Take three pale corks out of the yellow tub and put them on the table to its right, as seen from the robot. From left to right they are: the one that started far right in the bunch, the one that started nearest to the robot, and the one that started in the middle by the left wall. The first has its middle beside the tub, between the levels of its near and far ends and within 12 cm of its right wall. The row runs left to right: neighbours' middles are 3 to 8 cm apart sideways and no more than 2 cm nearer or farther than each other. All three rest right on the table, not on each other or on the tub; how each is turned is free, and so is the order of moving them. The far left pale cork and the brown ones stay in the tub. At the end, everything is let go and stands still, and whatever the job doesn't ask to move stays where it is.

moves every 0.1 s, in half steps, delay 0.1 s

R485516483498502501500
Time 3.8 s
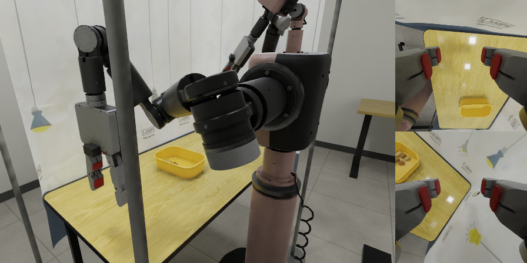C520 R534547577454582534507465593104e586517563 L436598395499600501420499561104e473541405

R473530470496504501500 L500504497
R453550450492506499500e488518497 L500504497
R438566434488510501500e485522493
R436574430486514501500
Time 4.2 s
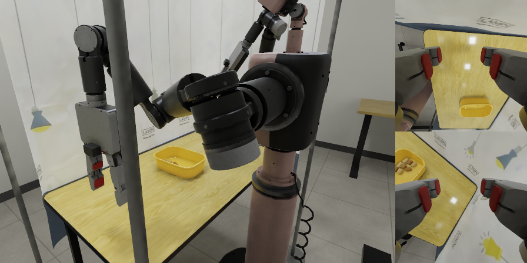C520 R524557566454583531513472595106e582522560 L436598395499600500420499561104e473541405

R431576427483514500500
R429578423481516501500
R431578424480518503500
R433578425480518503500
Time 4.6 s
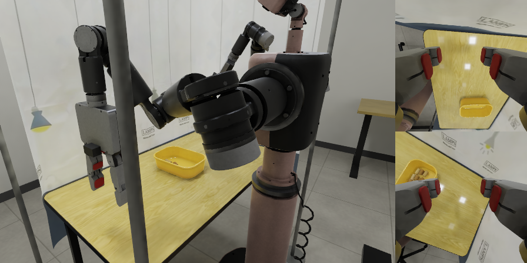C520 R507573549455586524526487596106e574531553 L436598395500600500420499561104e474541405

R433578425480518503500
R431578424480518503500
R433578425478518501500
R433578425478518501500
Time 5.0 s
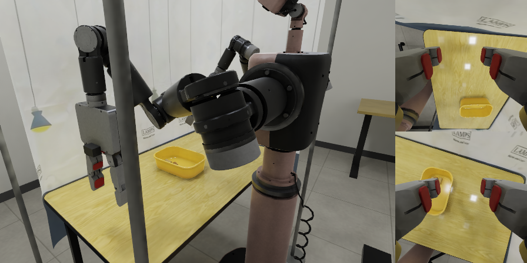C520 R491590531456588515540504592106e568541543 L436598395500600500420499561104e474541405

R431576427480518503500e477550435
R434576427482516503500e481548430
R433578423484514502500
R444566437488510501500
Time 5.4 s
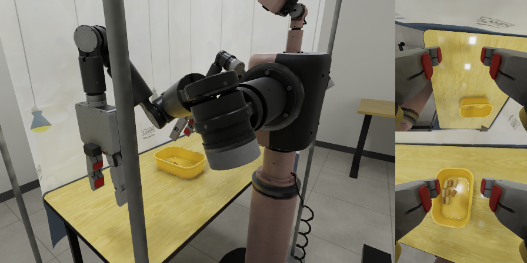C520 R475606514454589508551519584106e564549532 L436598395500600500420499561104e474541405

R455554449492508499500
R471538467496504498500
R483522480499502498500
R492510493e498508484
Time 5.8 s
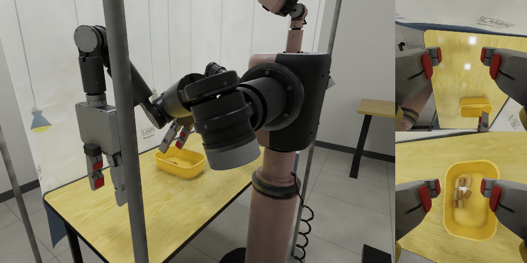C520 R468615506455589506554522581106e562550524 L436598395500600500420499561104e474541405

Re501510492
hold
R502502503
R502502503
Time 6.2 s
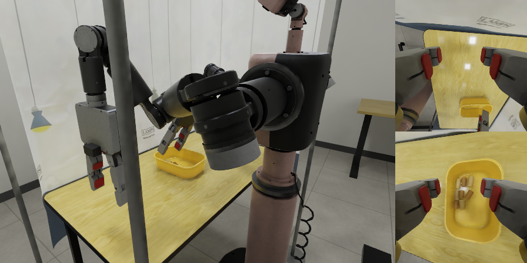C520 R467615505455589506554523581106e562551522 L436599395500600500420499561104e474541405

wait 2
R497512522504502499460
R492522540509506498460
R491536549512510496460
R490546550515510497463
R490544530510506497500
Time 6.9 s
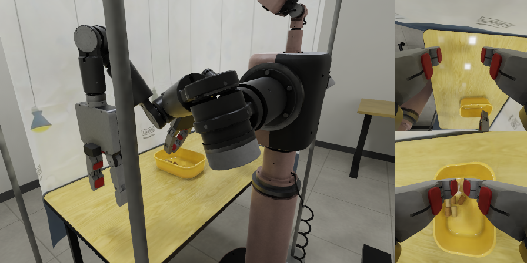C520 R465622516457589516560514579022e561551521 L436599395500600500420499561104e474541405

R492542513505504496505e501512474
R496534505e503520478
R502530496
R500524497
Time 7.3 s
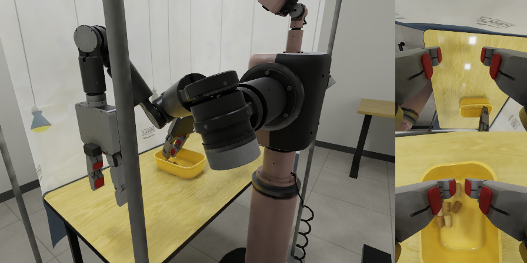C520 R464630517459589519561512578025e561553517 L436599395500600500420499561104e474541405

R501520502
R504510505
R509504508
R509502508e510520503
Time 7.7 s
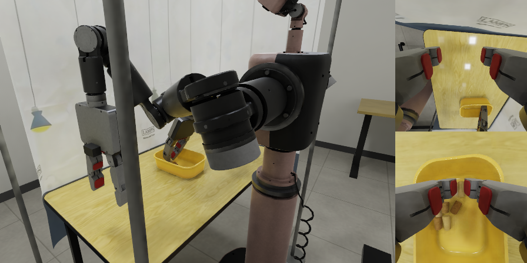C520 R465633517459589519561512578025e562555517 L436599395500600500420499561104e474541405

R506500508e509520498
R505504506
R501504502
R500508500502500499500
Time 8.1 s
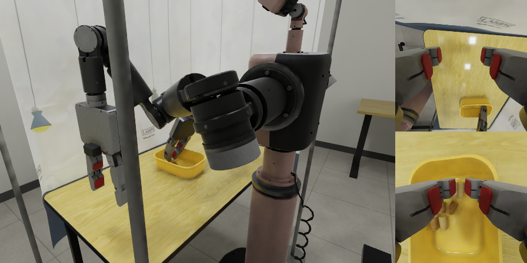C520 R466633519459589519561511578026e563557517 L436599395500600500420499561104e474541405

R499510498505500496500
R500510497505500496500
R500504497e496494495 Le500500500
R499506498503500498500
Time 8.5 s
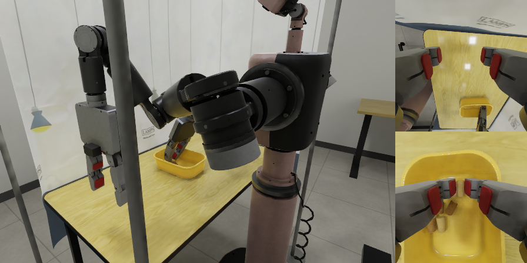C520 R465635519460589521561508579024e562555515 L436599395500600500420499561104e474541405

R498504501
hold
hold
hold
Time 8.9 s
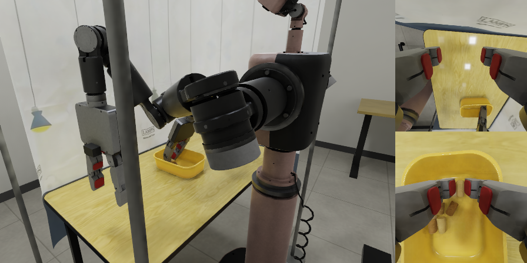C520 R465635519461589523561507579026e561554514 L436599395500600500420499561104e474541405

hold
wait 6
R500504500500500500491
R499506498500500500492
R500504500
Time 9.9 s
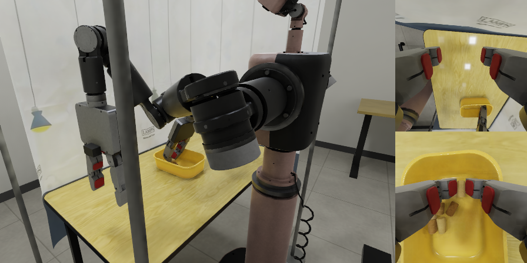C520 R465636519461589523561507579015e561554514 L436599395500600500420499561104e474541405

R500504500
hold
hold
R502490499
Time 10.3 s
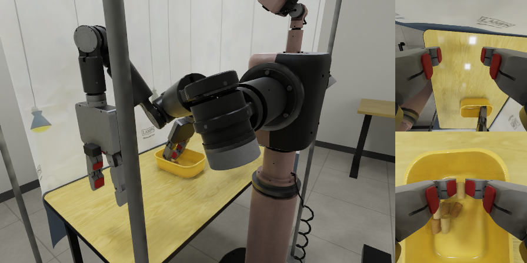C520 R465636519461589523561507579017e561554514 L436599395500600500420499561104e474541405

R502490499e499496506 Le500500500
R500488500
R501460502
R500438500
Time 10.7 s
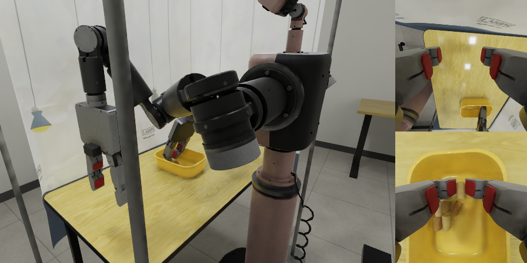C520 R466632519462589523562506579017e561552515 L436599395500600500420499561104e474541405

R498428497497498502500
R498424497494498505500
R498442497
R498464501
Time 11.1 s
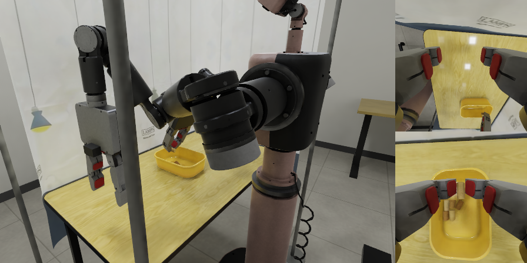C520 R466617518459589520561510579017e560548516 L436599395500600500420499561104e474541405

R500484500
R500496500
hold
hold
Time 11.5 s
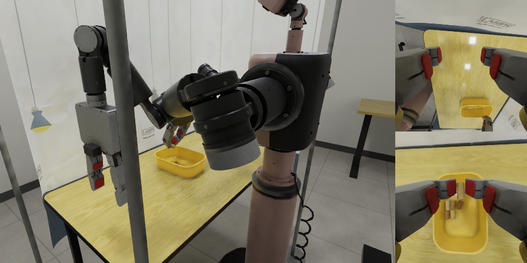C520 R466615519459589520561510579017e560548519 L436599395500600500420499561104e474541405

hold
R514498522498500501500
R530496545
R549498570496502505500
R563496588495502506500
R566518593494502505500
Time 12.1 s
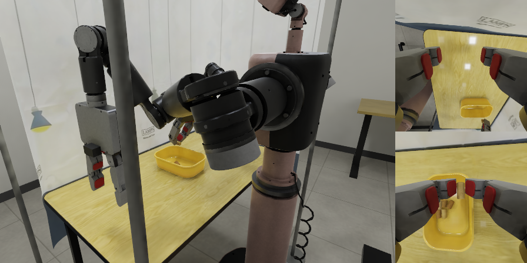C520 R476614532457588518561514578017e567557529 L436599395500600500420499561104e474541405

R562536591492504506500
R541570559494504505500
R520596527495502504500
R513582510
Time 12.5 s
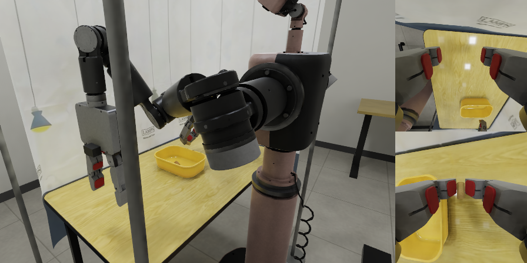C520 R484628545453587514561521576017e579569539 L436599395500600500420499561104e474541405

R507558502
R503534500
R503520500
R501510502
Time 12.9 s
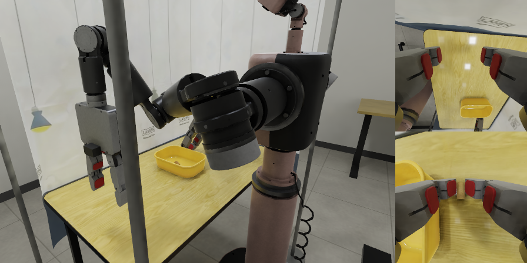C520 R485636545453587514562521576016e584575539 L436599395500600500420499561104e474541405

hold
hold
hold
hold
R500476500500500500540
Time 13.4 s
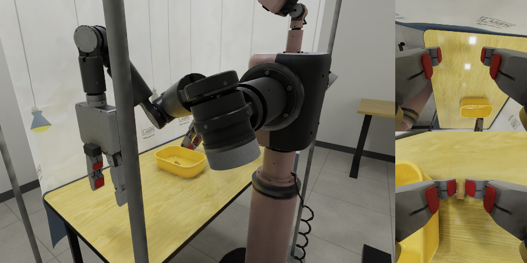C520 R484636546453587514562521576016e584574539 L436599395500600500420499561104e474541405

R500452500500500500540
R499422498500498500540
R498398497497498500540
R487402462497496500532
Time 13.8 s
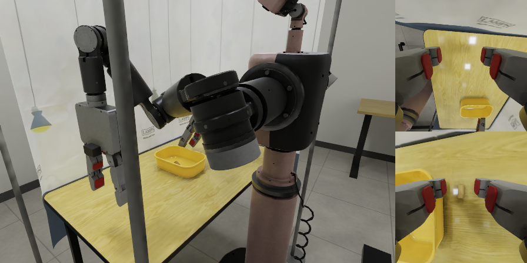C520 R486621546455588513562520576093e578568538 L436599395500600500420499561105e474541405

R481416430497494500514
R476456401494494499500
R473492386493494498500
R474506385495492496500
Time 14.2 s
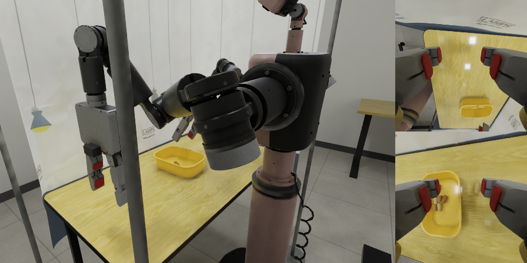C520 R481611526456589508559522578106e569559532 L436599395500600500420499561105e474541405

R474506387496494498500
R480506405496496498500
R486504423497496500500
R491502447e490486487
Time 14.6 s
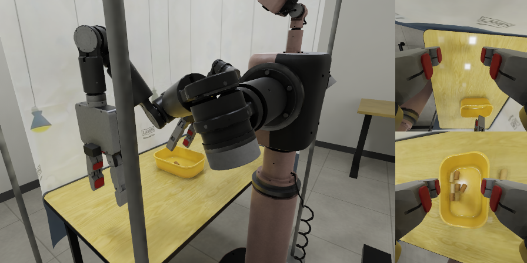C520 R477612505456590503556524579106e564557522 L436599395500600500420499561105e474541405

R492502466e492484499
R496502488
hold
hold
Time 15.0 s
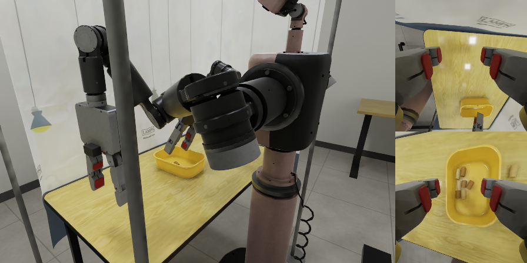C520 R476613501456590504556524580106e563556521 L436599395500600500420499561105e474541405

hold
R508516497500498497460
R517534493502496496460
R518552491506494495460
R516562491508492494462
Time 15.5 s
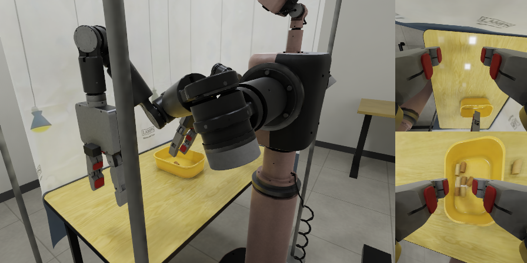C520 R478619499458591504554521582023e564558520 L436599395500600500420499561105e474541405

R506552498505496496500
R498542501
R498534501
R500528500e510524483
